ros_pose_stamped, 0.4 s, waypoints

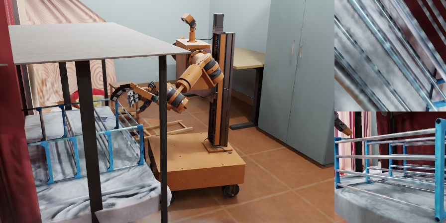R 321 -323 216, -5 99 12, -59 -12 80, 114, tips -130 -31 147, -226 -161 109, -204 -194 105, -175 -219 94. L 459 200 283, 36 9 -93, 88 31 37, 115, tips -133 41 141, -208 171 110, -183 201 109, -154 225 97. Base. Camera 590 2127 964, -17 -92 -34, -98 18 0
right_pose: {position: {x: 0.3207, y: -0.3227, z: 0.2162}, orientation: {x: -0.224, y: 0.626, z: 0.715, w: 0.217}}
right_gripper: {position: 0.1140}
right_thumb: {thumb_x: -0.1304, thumb_y: -0.0308, thumb_z: 0.1465}
right_index: {index_x: -0.2257, index_y: -0.1613, index_z: 0.1093}
right_middle: {middle_x: -0.2038, middle_y: -0.1942, middle_z: 0.1052}
right_ring: {ring_x: -0.1746, ring_y: -0.2193, ring_z: 0.0939}
left_pose: {position: {x: 0.4592, y: 0.2004, z: 0.2827}, orientation: {x: 0.571, y: 0.799, z: 0.142, w: 0.123}}
left_gripper: {position: 0.1151}
left_thumb: {thumb_x: -0.1333, thumb_y: 0.0411, thumb_z: 0.1411}
left_index: {index_x: -0.2082, index_y: 0.1711, index_z: 0.1104}
left_middle: {middle_x: -0.1832, middle_y: 0.2015, middle_z: 0.1088}
left_ring: {ring_x: -0.1536, ring_y: 0.2255, ring_z: 0.0974}
base: {forward: 0.0000, left: 0.0000, turn_left: 0.000}

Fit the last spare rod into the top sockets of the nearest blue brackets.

right_pose: {position: {x: 0.3215, y: -0.3224, z: 0.2153}, orientation: {x: -0.224, y: 0.625, z: 0.715, w: 0.218}}
right_gripper: {position: 0.1136}
right_thumb: {thumb_x: -0.1312, thumb_y: -0.0314, thumb_z: 0.1460}
right_index: {index_x: -0.2249, index_y: -0.1608, index_z: 0.1097}
right_middle: {middle_x: -0.2034, middle_y: -0.1940, middle_z: 0.1053}
right_ring: {ring_x: -0.1740, ring_y: -0.2189, ring_z: 0.0942}
left_pose: {position: {x: 0.4600, y: 0.1994, z: 0.2828}, orientation: {x: 0.567, y: 0.802, z: 0.143, w: 0.122}}
left_gripper: {position: 0.1142}
left_index: {index_x: -0.2075, index_y: 0.1705, index_z: 0.1109}
left_middle: {middle_x: -0.1825, middle_y: 0.2009, middle_z: 0.1093}
left_ring: {ring_x: -0.1533, ring_y: 0.2252, ring_z: 0.0977}
base: {forward: 0.0000, left: 0.0000, turn_left: 0.001}
